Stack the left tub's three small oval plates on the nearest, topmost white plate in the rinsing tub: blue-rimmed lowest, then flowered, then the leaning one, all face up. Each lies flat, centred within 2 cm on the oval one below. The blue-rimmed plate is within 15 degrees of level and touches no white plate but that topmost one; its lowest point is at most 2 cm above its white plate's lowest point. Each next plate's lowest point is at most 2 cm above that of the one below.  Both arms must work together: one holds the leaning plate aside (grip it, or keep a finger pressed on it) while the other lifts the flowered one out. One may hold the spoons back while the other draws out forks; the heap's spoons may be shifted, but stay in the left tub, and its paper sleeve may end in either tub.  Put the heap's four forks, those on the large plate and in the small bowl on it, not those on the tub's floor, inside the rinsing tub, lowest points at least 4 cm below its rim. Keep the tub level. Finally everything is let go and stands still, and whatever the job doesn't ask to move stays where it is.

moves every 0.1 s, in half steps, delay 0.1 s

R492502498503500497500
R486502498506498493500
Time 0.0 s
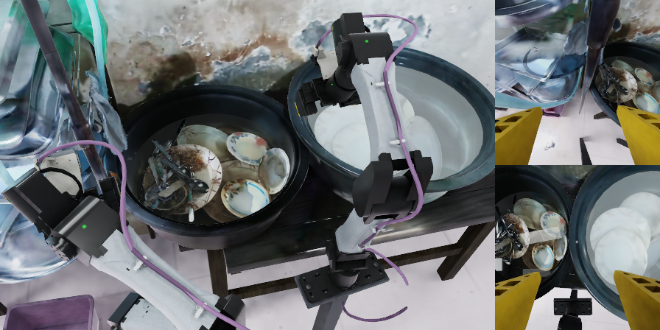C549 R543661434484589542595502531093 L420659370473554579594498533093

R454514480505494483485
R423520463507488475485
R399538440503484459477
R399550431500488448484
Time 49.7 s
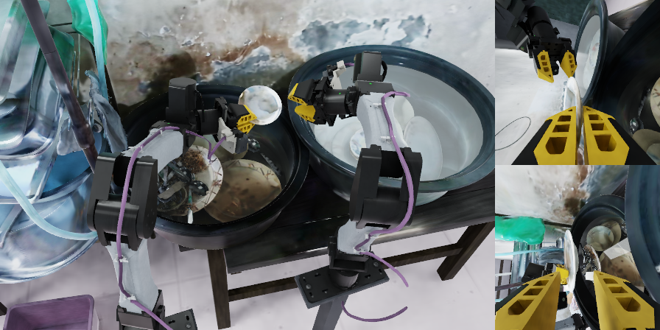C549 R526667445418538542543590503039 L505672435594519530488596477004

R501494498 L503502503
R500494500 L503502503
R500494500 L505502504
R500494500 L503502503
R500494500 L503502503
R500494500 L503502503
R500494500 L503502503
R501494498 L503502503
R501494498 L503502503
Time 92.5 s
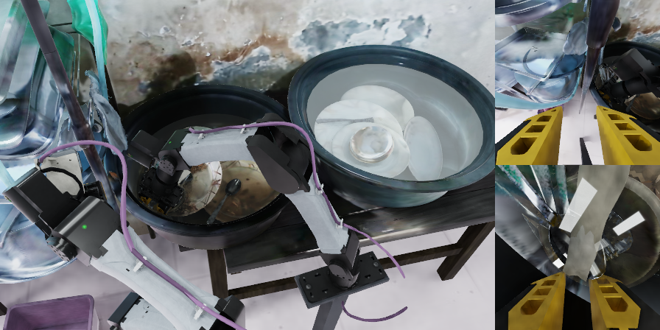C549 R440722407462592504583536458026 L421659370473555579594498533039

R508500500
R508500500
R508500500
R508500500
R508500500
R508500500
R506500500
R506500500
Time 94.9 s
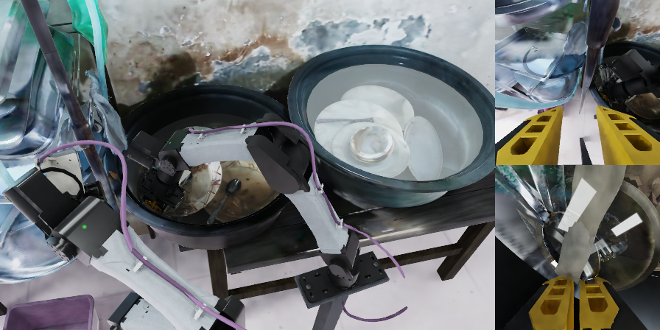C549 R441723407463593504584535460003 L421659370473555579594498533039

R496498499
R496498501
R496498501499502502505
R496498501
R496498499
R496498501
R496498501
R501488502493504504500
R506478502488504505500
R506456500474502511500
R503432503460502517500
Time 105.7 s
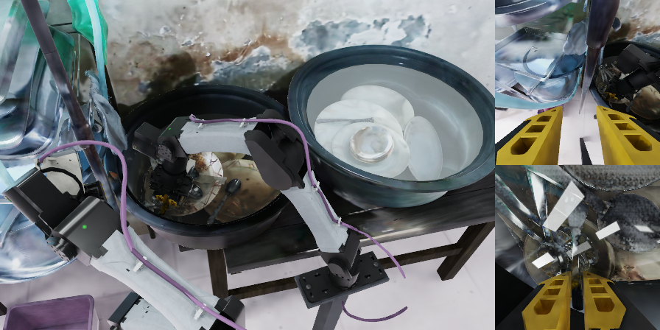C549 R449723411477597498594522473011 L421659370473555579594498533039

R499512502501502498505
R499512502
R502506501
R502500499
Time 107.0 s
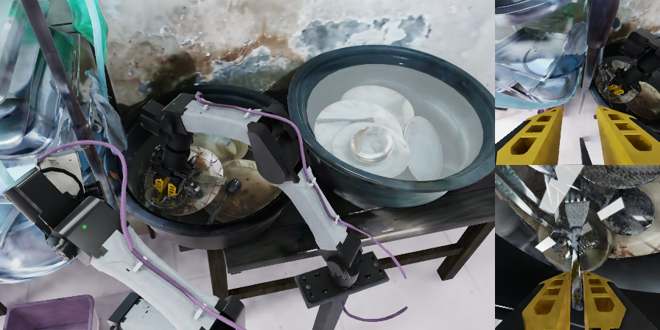C549 R448709410470591472593522470011 L421659370473555579594498533039

R523342469497496510500
R556368495503508503500
R586392519505520497500
R619420543506530493500
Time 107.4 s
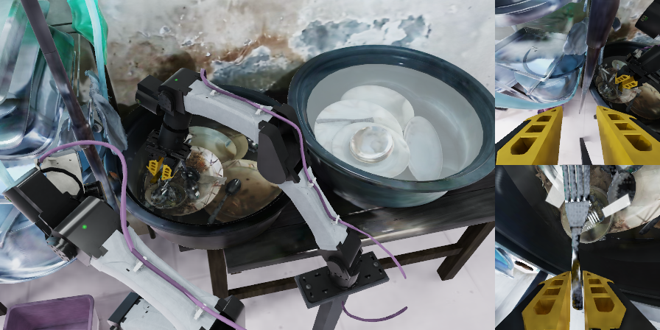C549 R450694411466590473592525469011 L421659370473555579594498533039

R639428567510538493500
R635436566510538493500
R617444557510532493500
R582452526506520493500
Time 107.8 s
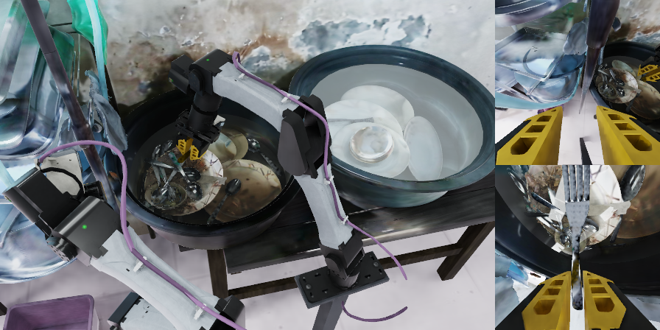C549 R467690423467593483586522453011 L421659370473555579594498533039

R559460505502512494500
R539460488
R530458482
R524458482
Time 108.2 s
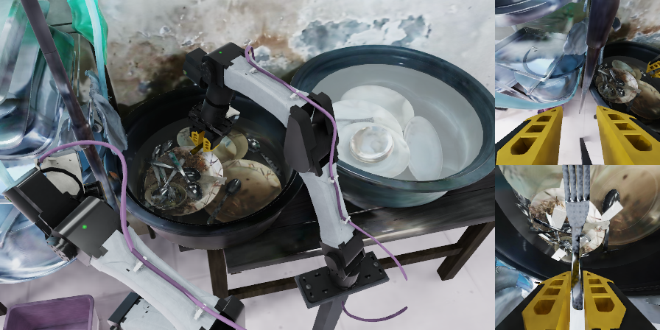C549 R473689427470594486583519448011 L421659370473555579594498533039

R524456482
R521456483
R521456483
R521456483
R521456483
R521456483
R521456483
R521456483
R521456483
R518458487
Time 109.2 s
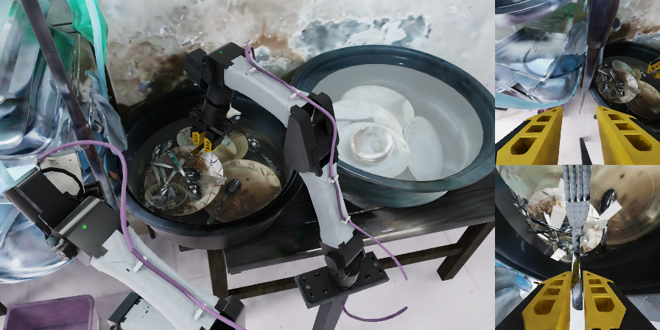C549 R474688426470594485583518448011 L421659370473555579594498533039

R515466490
R507480496
R502492501
R499496502
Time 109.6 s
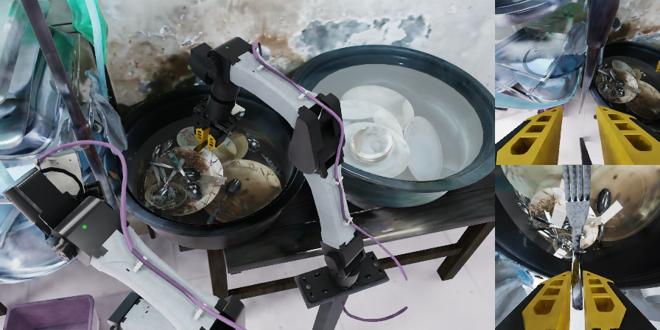C549 R476685425469594487583519447011 L421659370473555579594498533039

R499496502
R499496502
R499496502
R499496502
R499496502
R498496501
R498496501
R498496501
R498496501
R507490504503500503500
R517486507505502504500
R543484531510508503500
R567488555513514504500
R595492582518520501500
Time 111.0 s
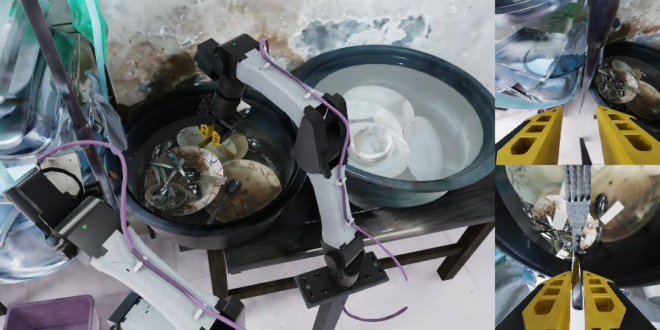C549 R482682428467594490579522443011 L421659370473555579594498533039

R611496599521524500500
R618496605523526498500
R622494604522524496500
R621498606521524493500
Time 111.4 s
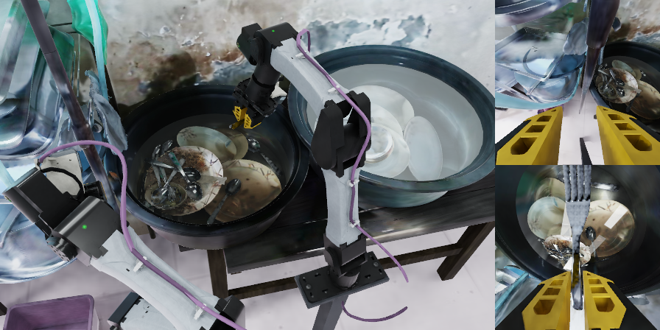C549 R501680441468595501568524431011 L421659370473555579594498533039

R620500610521524493500
R620496610521522493500
R622498612521522493500
R625510609513522491500
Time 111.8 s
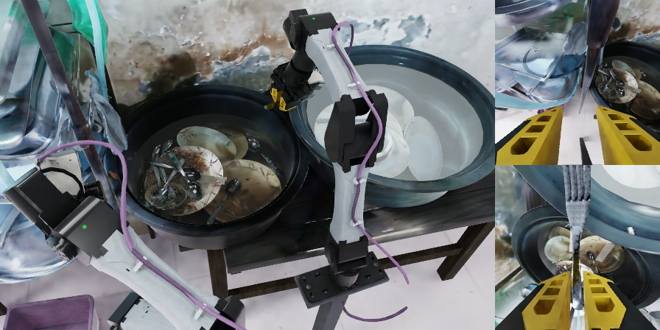C549 R526676457472594517553530421011 L421659370473555579594498533039

R627520601507524490500
R622528602509524490500
R621536601509522490500
R600570585506518493500
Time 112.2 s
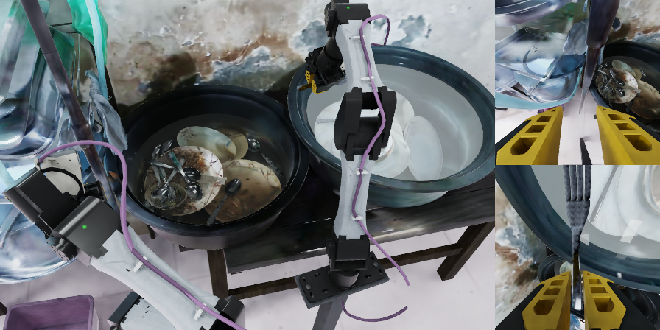C549 R546676470478594527540534415011 L421659370473555579594498533039

R581602571502512494500
R556628558499506496500
R542636558503502497500
R529628558507500496500
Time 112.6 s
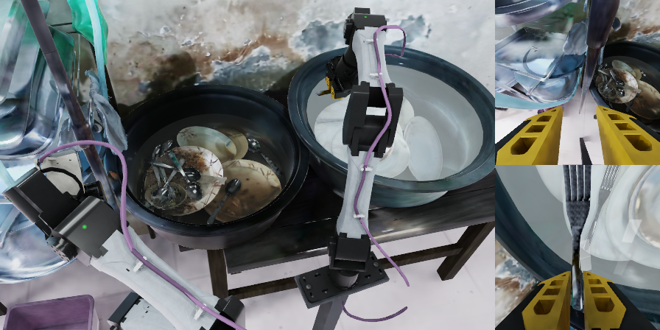C549 R559692476482595525531529410011 L421659370473555579594498533039

R521616556510498495500
R512596553512496495500
R507588548512496495500
R505574541509496496500
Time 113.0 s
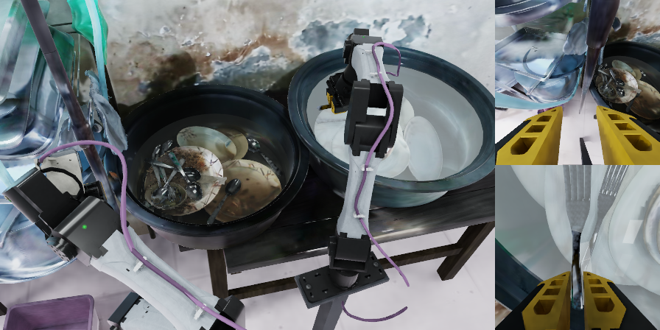C549 R561704479483595527530531410011 L421659370473555579594498533039

R505564535507496496500
R505550533505496497500
R505546526503496497500
R504546522501496496514
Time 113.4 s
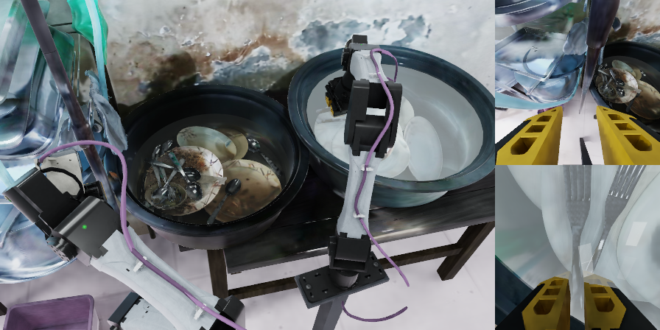C549 R562707481483594529530533411011 L421659370473555579594498533039

R503546520501496498514
R501544517499496498508
R502542515
R502542515
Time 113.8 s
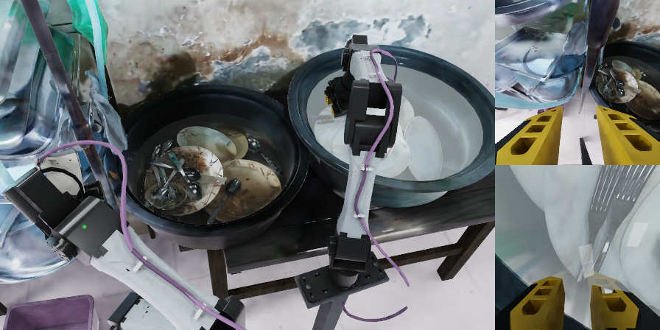C549 R562707481483594530530534411024 L421659370473555579594498533039

R502542515
R502542515
R502542515
R502540515
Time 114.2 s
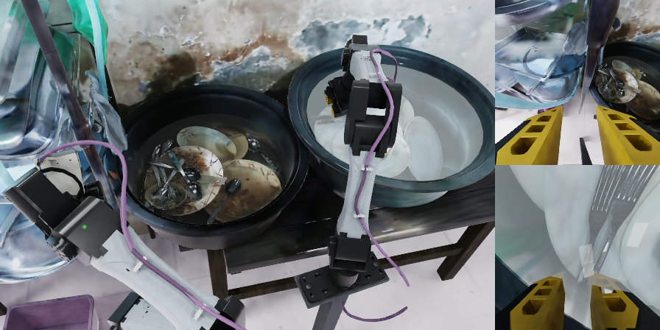C549 R562708482483594530530534411024 L421659370473555579594498533039

R502536513
R502520509
R500510506
R501508504
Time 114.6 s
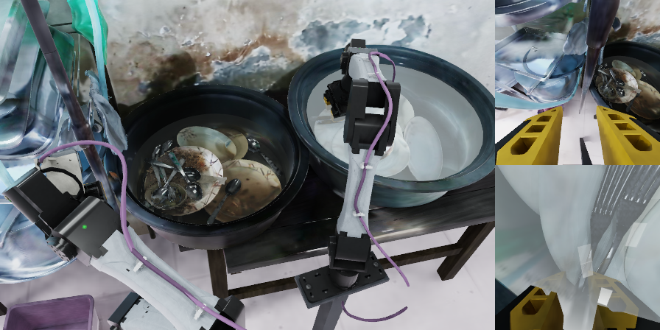C549 R562711482483594529531533411024 L421659370473555579594498533039

R501508504
R499510502
R499510502
R499510502
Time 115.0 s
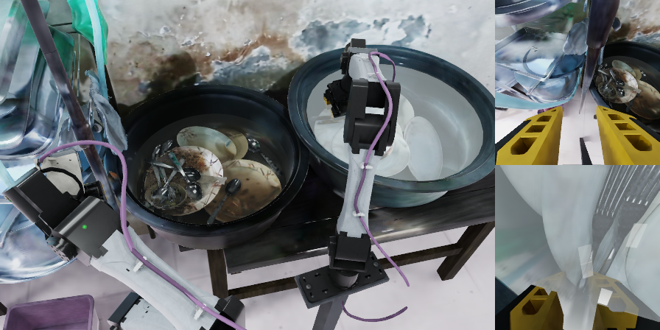C549 R562711483483594529532533411024 L421659370473555579594498533039

R499510502
R499510502
R499510502
R499510502
R500508500
R500508500
R498506499
R498504499
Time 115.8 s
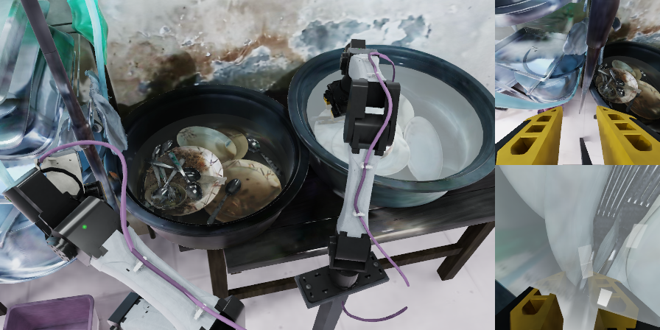C549 R562712483483594529532533411024 L421659370473555579594498533039

R499504498
R501504498
R499504498
R499504498
R499504498
R499504498
R499504498
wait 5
R500480492
R501462484
R497430474499494502500
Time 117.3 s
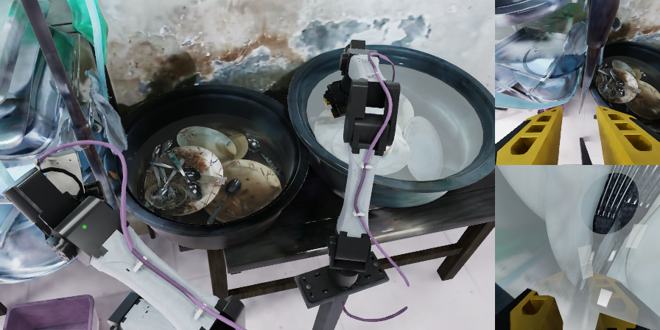C549 R562713483484594529532533411024 L421659370473555579594498533039

R490396468503490505500
R475348464512476501500
R461312455519464499500
R432306441522452496495
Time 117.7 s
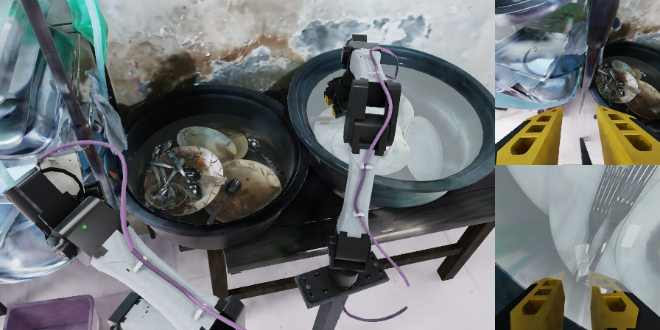C549 R562703480483595527539531414024 L421659370473555579594498533039

R407318427524446497495
R373376420521442492500
R358424423522442488500
R349458425522442488500
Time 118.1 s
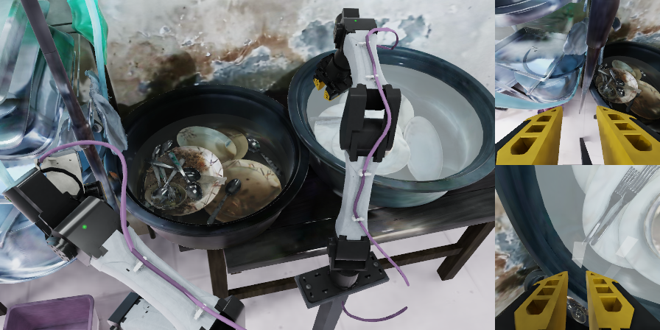C549 R545684471479593530563536431019 L421659370473555579594498533039

R348470435526444489500
R351464447531448492500
R353456453535450494500
R351458455533450493500
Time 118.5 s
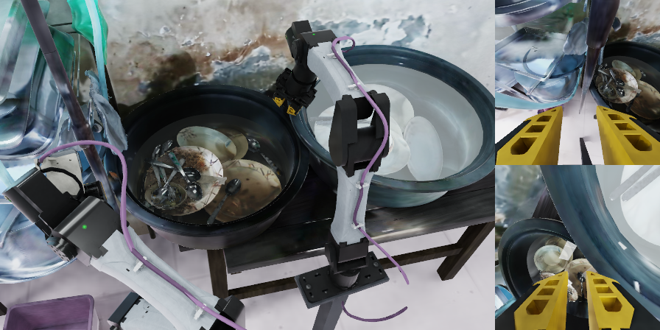C549 R518687459476594526584533457019 L421659370473555579594498533039

R350466457531450494500
R348464456533450495500
R348458456532452497500
R348464458530452496500
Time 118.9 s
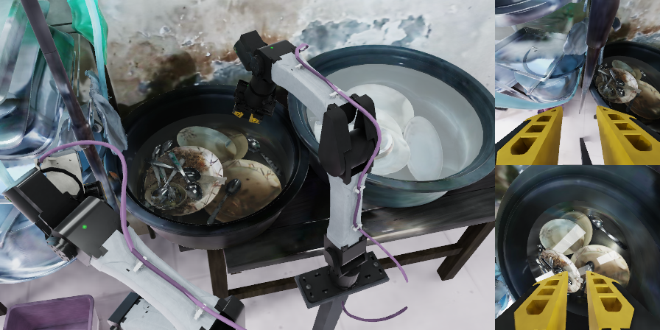C549 R492686449473592528594532488019 L421659370473555579594498533039

R344468463530452498500
R349484467527454500500
R353496468527456500500
R369524470523460498500
